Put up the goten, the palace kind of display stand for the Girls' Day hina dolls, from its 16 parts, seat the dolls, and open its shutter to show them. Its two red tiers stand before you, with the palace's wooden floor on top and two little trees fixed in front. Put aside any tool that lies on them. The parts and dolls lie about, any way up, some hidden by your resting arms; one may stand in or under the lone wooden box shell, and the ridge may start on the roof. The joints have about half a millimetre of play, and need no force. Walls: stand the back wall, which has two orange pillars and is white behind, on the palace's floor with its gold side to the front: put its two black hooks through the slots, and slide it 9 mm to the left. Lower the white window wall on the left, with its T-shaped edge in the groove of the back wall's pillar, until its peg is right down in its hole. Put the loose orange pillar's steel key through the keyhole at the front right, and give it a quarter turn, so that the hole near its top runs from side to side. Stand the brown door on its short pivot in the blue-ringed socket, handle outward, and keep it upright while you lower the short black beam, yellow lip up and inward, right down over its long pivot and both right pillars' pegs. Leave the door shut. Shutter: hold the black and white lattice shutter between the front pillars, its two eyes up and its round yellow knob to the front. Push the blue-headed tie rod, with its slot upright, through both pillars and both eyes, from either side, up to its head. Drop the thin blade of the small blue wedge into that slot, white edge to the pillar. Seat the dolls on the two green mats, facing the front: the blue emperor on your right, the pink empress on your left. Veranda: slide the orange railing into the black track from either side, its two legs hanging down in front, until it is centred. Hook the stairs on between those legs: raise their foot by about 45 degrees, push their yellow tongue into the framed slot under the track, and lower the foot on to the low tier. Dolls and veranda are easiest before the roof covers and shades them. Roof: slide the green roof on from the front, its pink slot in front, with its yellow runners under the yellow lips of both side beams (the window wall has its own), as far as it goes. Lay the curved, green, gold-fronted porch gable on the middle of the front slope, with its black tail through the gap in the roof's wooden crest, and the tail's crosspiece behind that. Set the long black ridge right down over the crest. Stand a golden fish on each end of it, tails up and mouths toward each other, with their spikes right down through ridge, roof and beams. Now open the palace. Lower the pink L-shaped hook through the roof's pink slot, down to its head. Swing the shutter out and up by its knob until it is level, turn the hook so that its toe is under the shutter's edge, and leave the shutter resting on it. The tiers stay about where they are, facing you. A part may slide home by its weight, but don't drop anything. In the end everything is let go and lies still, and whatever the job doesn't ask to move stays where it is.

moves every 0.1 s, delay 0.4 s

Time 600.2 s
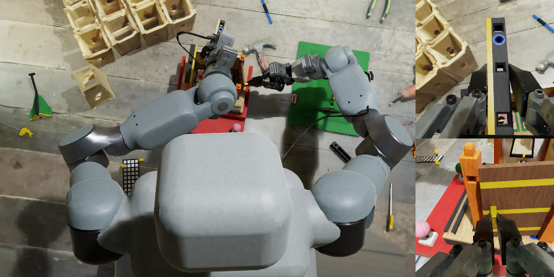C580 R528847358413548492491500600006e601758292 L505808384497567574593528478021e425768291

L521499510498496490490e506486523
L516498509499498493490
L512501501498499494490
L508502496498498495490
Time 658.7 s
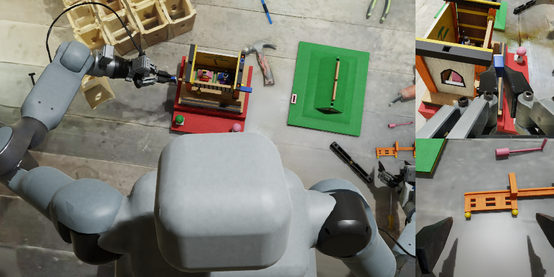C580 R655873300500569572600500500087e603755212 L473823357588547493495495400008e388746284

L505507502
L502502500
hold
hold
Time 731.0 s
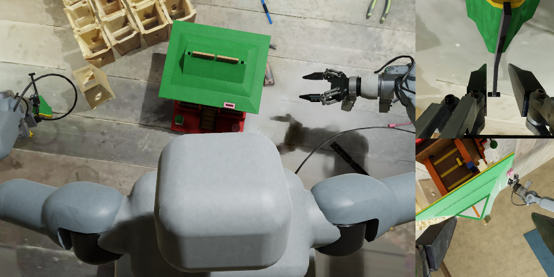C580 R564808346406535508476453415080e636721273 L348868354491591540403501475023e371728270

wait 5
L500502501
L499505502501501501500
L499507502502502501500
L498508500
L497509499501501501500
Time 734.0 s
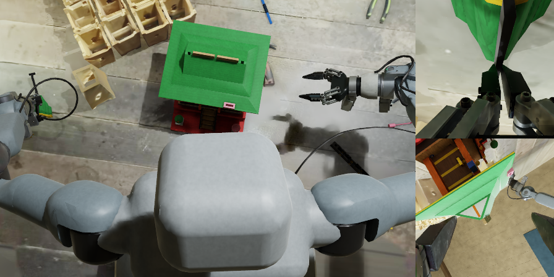C580 R564808346406534508476453415080e636721273 L346877358491589544402501479006e377737275

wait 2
L503492498498500500495
L505484497
L510471501498501501495
L516466500
L534460498495503500495
L547459492492504501495
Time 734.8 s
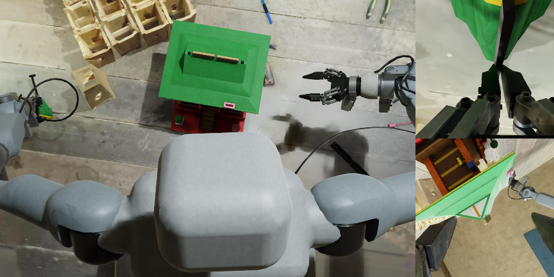C580 R564808346406534508476453415080e636721273 L346874356491590542402500479006e374733273

L560457496494505499495
L563457494495505498495
L560458494498505497495
L560458495501506496495
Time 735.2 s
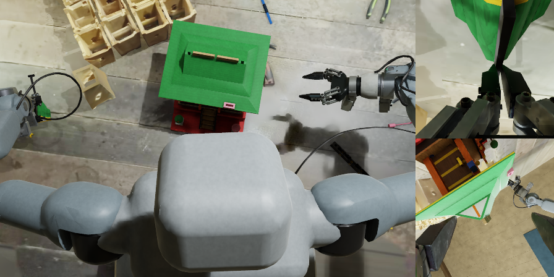C580 R564808346406534508476453415080e636721273 L354860352488593534402494480006e368722267

L558461494504506495495
L557462495507506494495
L559464495511506492495
L561465495514507490495
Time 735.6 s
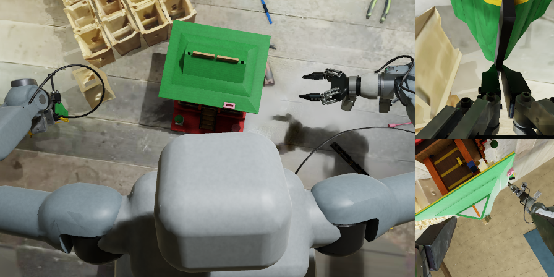C580 R564808346406534508476453415080e636721273 L377845348492595530401496487006e365711261

L564468495518508489495
L564470495520508489495
L566474494519508489495
L566476497520508490495
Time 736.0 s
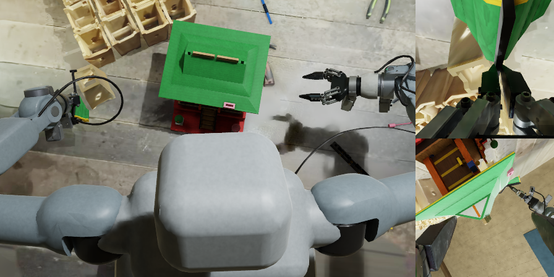C580 R564808346406534508476453415080e636721273 L399830346505589544400508495006e363703254

L566479500519507491495
L567482500516507492495
L566484505514505495495
L566485507511504497495e509546510
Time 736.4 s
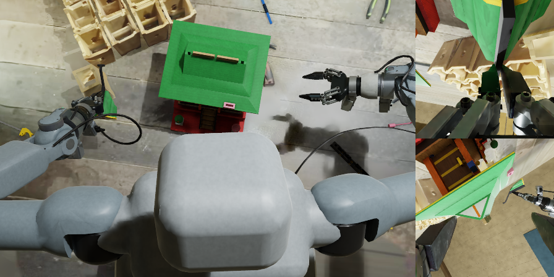C580 R564808346406534508476453415080e636721273 L428817347525567570403522513006e363703252

L568486509506503500495e513552511
L565487513503501502495
L567486515500500505495
L565487516497499508495
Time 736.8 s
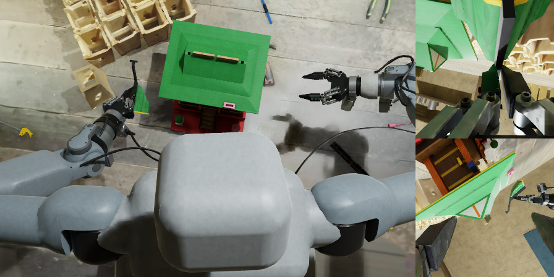C580 R564808346406534508476453415080e636721273 L451811348533553578406524524006e365714257

L562484517495498508495
L556486516493497509495
L546487515494498508495e555548536
L539489514495498507495e553538529
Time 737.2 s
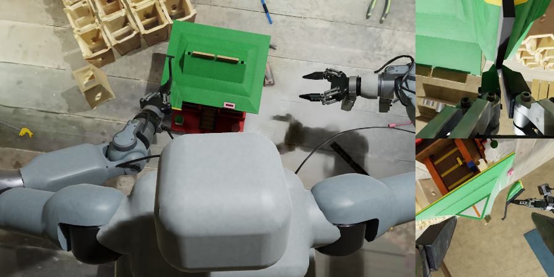C580 R564808346406534508476453415080e636721273 L476809352527558577404515522006e376736266

L524503507495497506495
L518511501497499504495
L508517498498499504495
L507517496498499503495e514513494
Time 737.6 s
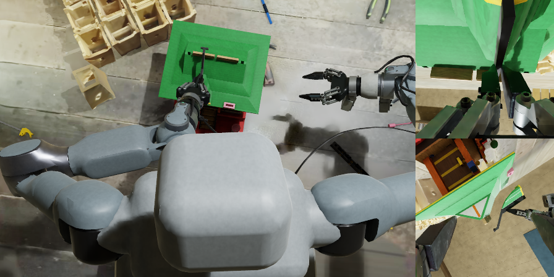C580 R564808346406534508476453415080e636721273 L495806355516569571402505518006e394755280

L503510498e508509493
L499504500
L498499504
L498499503
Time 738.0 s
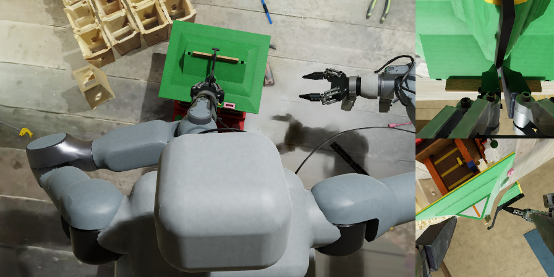C580 R564808346406534508476453415080e636721273 L502811354513572568401501517006e404762283

L498499503
L499499503
L499499503
L499499503
L499499503
L499499503
L499499502
L499499502
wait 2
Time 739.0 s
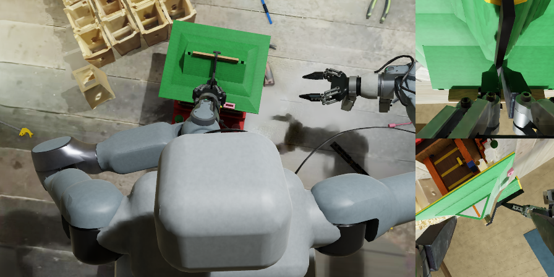C580 R564808346406534508476453415080e636721273 L501812354512572568401501516006e406764282

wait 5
L499500498500501499495
L498501497500503498495
L498500497
L499500498
L502500498
L501500498
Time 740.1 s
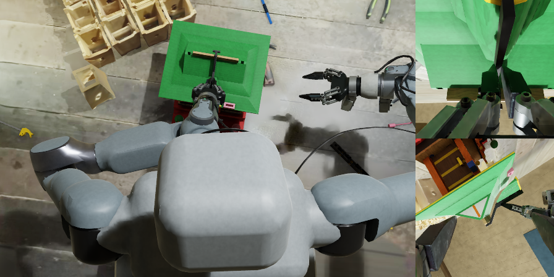C580 R564808346406534508476453415080e636721273 L501812354514572568402502518006e404763282

L501500498
L501500498
L501500498
L501500498
L501501498
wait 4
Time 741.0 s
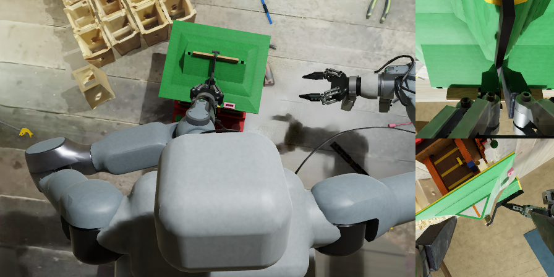C580 R564808346406534508476453415080e636721273 L501812354515572568402503518006e403762281

L500500501
L500501501
L500502501
L500503501
L500503500
L500504500e503505492
L500506500e503506490
L500507500
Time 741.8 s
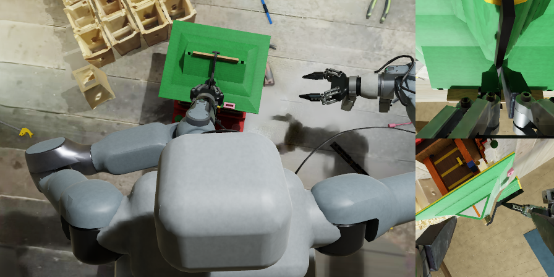C580 R564808346406534508476453415080e636721273 L501813354515572568402503519006e403762281

L500507500
L500506500
L500505500
L500505500
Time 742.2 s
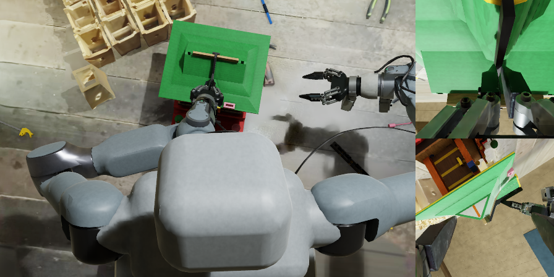C580 R564808346406534508476453415080e636721273 L501815353515572568402503519006e403763279

L500504501e503505493
L500504500e503505491
L500503500
hold
